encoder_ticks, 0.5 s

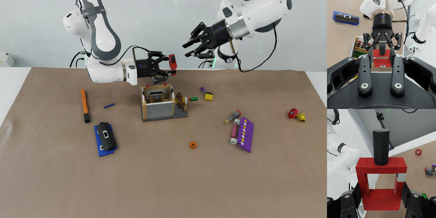R joints 51 2 -28 -134 94 100 -111, 375 34 238, -25 96 -8, 88 20 -43, 61. L joints -53 -21 26 -125 -45 116 61, 420 81 353, -10 -78 -62, -90 -20 40, 35. Camera 1073 -34 853, -60 3 -80, 2 100 3
2630,2071,1731,525,3118,3188,790,61,1445,1807,2346,631,1536,3364,2736,35

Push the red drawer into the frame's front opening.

2622,2074,1728,527,3139,3173,769,20,1445,1807,2346,632,1536,3363,2736,35
